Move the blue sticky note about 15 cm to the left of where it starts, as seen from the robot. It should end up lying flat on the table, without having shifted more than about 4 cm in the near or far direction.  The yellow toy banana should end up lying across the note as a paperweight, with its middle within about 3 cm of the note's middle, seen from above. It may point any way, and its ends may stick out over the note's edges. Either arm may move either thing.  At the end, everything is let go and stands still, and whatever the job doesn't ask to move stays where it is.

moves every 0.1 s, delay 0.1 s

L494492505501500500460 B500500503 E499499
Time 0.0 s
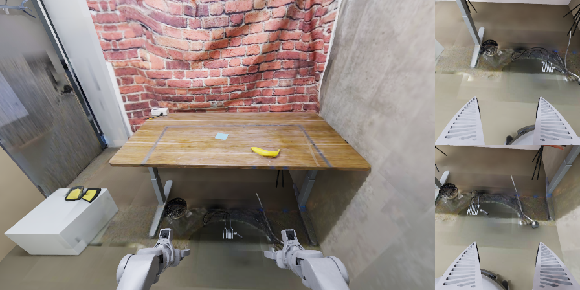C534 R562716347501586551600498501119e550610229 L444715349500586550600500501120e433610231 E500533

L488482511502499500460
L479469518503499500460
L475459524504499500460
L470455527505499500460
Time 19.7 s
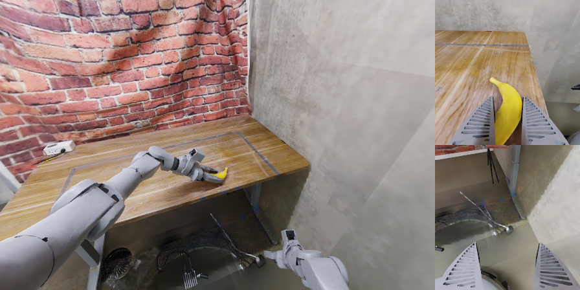C534 R565714350501586551600498501119e553608231 L499656413572561532540500408055e426566309 E500533

L499502499499500501490
L499502499500500501490
L499502498500500500490
L498503498499500500490
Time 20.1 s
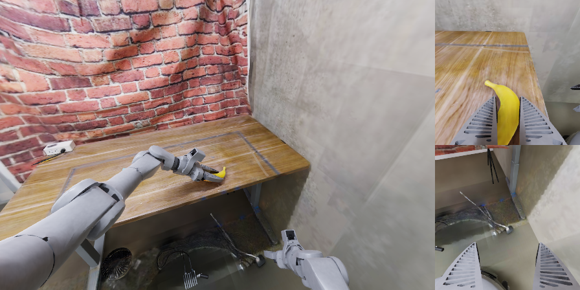C534 R565714350501586551600498501119e553608231 L499655413573561532540500408046e427566310 E500533

L498502499499500500490
L498502500499499501495
L499502499500499501495
L499492499500500500495
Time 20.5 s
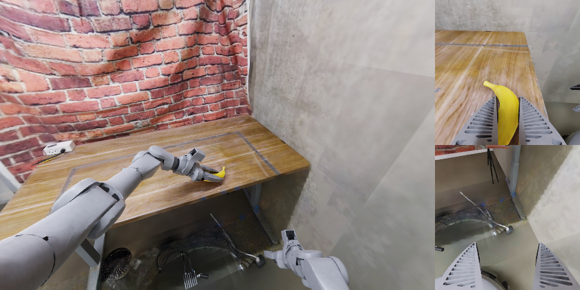C534 R565714350501586551600498501119e553608231 L499655413572562532540500408044e425566309 E500533

L498481499499500500505e485500493
L490463502
L482454502
L486470502
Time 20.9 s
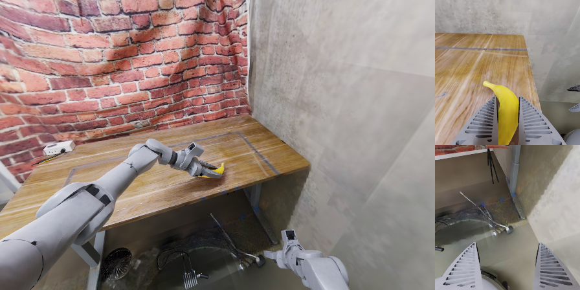C534 R565714350501586551600498501119e553608231 L494643413572562531540500408044e420565307 E500533

L495489501
L501496500
L501497500
L501497500
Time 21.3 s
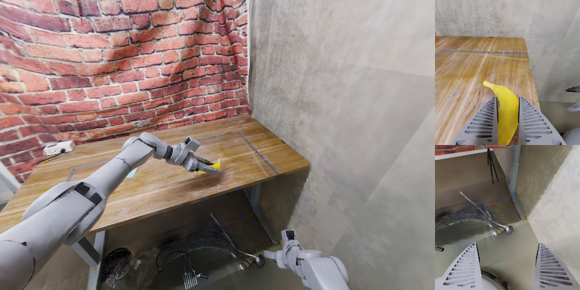C534 R565714350501586551600498501119e553608231 L494642413572562531540500408044e417565306 E500533

L501497500
L501498500
hold
hold
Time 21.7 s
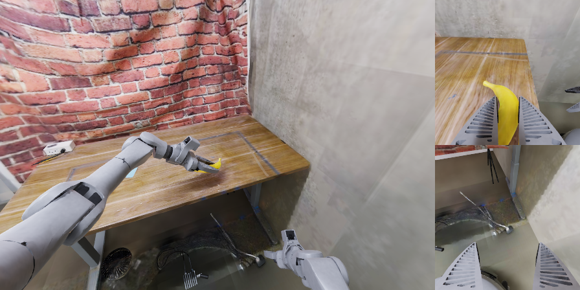C534 R565714350501586551600498501119e553608231 L494641413572562531540500408044e416565305 E500533

hold
L491499508501496499500e498501498
L466498529502486498500e493504493
L427499551502473498500e487506488
L389506558501463498500e483509483
L356514550500456498500e479510478
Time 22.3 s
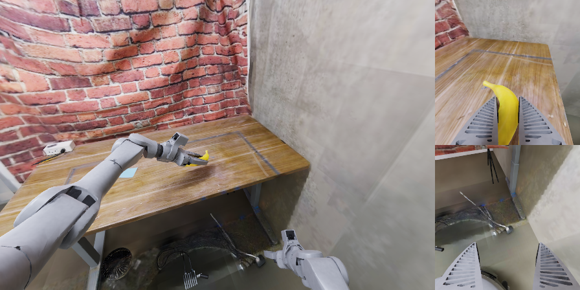C534 R565714350501586551600498501119e553608231 L467638433559557557569501428044e412567301 E500533

L335522530498454499500e478511475
L398519508498473501500e487507484
L403522493497475501500e488506484
L375521486496468501500e486506481
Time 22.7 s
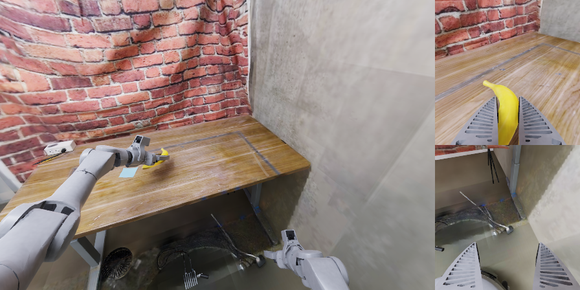C534 R566714350501586551600498501119e553608231 L408644441520558579597499476044e405570293 E500533

L375524474495470502500e487505482
L426520476496482501500e492504488
L471511488498493501500e497502495
L494504497
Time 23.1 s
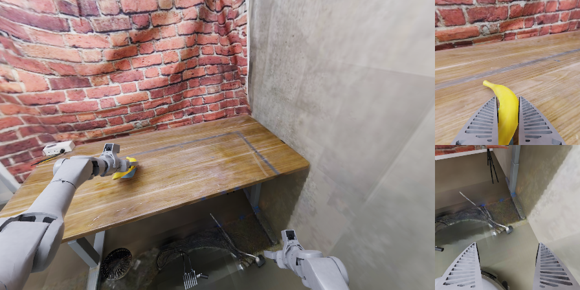C534 R565714350501586551600498501119e553608231 L381649434501561579600500499044e402571288 E500533

L499502499
hold
hold
hold
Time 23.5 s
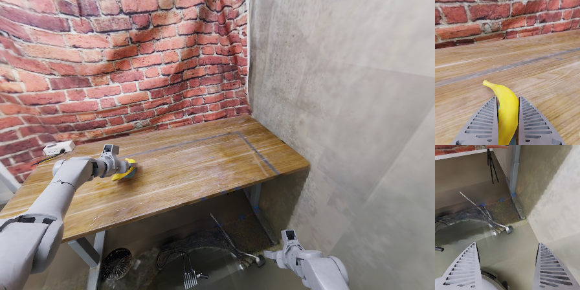C534 R565714350501586551600498501119e553608231 L381650434501561579600500499044e402571288 E500533

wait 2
L500506501
L500511503
L501510504
L501506503
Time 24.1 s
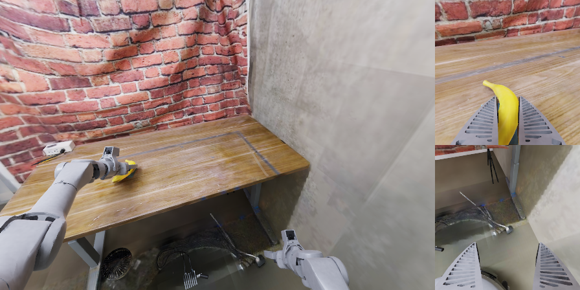C534 R565714350501586551600498501119e553608231 L380653434500561579600500500044e402571290 E500533

L501505502
L501503501499501500527
L502502500499501500527
L501500500500500500515
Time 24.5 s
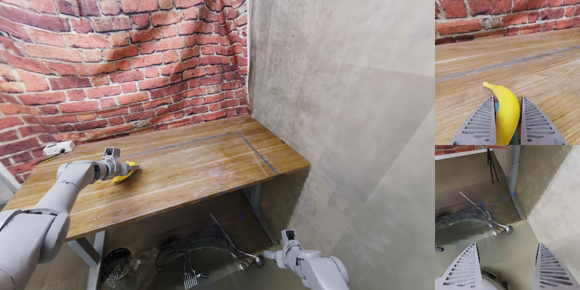C534 R565714350501586551600498501119e553608231 L380654435501561579600499500068e403570292 E500533

hold
hold
hold
hold
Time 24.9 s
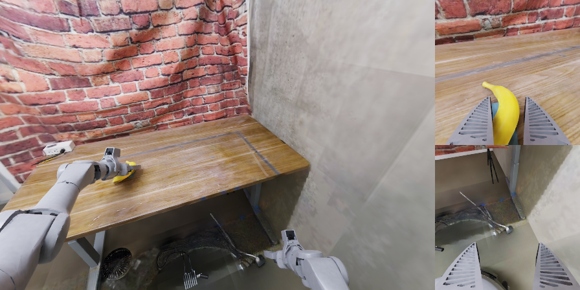C534 R565714350501586551600498501119e553608231 L380655435501561579600499499069e402570290 E500533

L500490497500500500506
L500478495500500501506
L499466481
L499460469
L499461461
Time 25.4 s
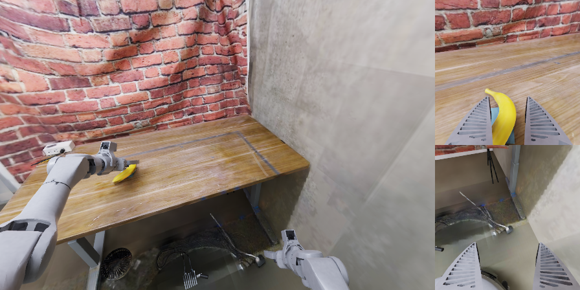C534 R565714350501586551600498501119e553608231 L380637428500560580600499500074e398574280 E500533

L501462460
L501480476
L501498491
L501502498
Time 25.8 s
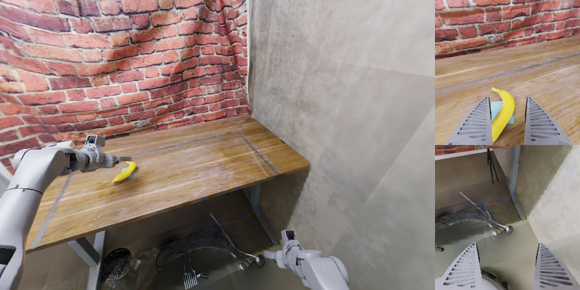C534 R565714350501586551600498501119e553608231 L380630420500561579600500500074e394575271 E500533

L502501499
L502501499
hold
hold
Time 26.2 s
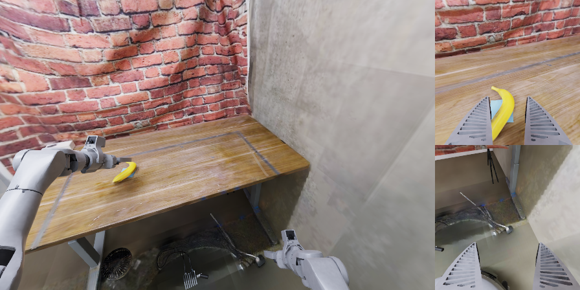C534 R565714350501586551600498501119e553608231 L380630420500561579600500500074e394575271 E500533

hold
hold
hold
hold
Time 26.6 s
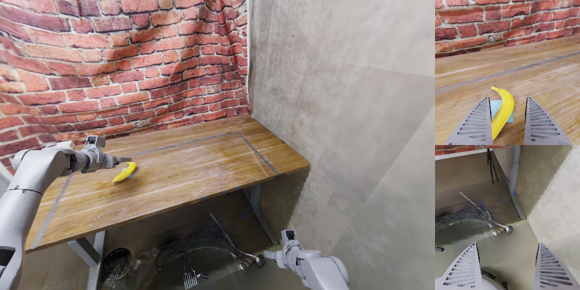C534 R565714350501586551600498501119e553608231 L380630420500561579600500500074e394575271 E500533

hold
hold
hold
hold
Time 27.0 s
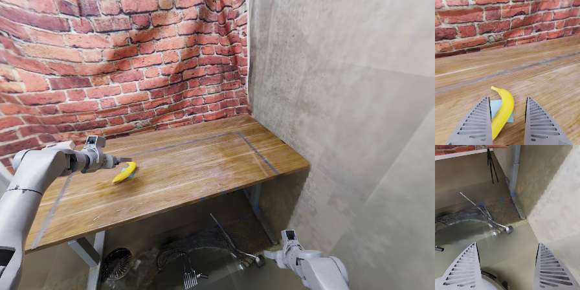C534 R565714350501586551600498501119e553608231 L380630420500561579600500500074e394575271 E500533

hold
hold
hold
hold
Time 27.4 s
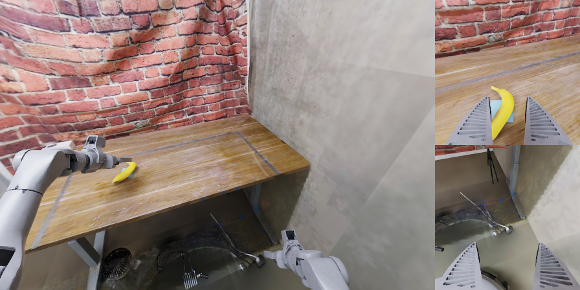C534 R565714350501586551600498501119e553608231 L380630420500561579600500500074e394575271 E500533

done
